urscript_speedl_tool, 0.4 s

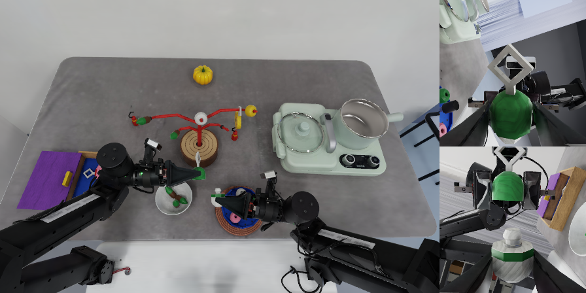R 26 580 153, -99 -4 17, 2 95 32, 34. L -37 557 211, 100 2 4, 4 -95 -29, 36. Camera 770, 4 89 46, 100 -4 0

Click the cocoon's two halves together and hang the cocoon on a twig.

speedl(in_tool([0.001, -0.001, 0.029, -0.01, -0.01, 0.00]), a=5) # right
rq_move(255) # right
speedl(in_tool([-0.002, -0.001, 0.041, 0.00, -0.01, -0.01]), a=5) # left
rq_move(253) # left
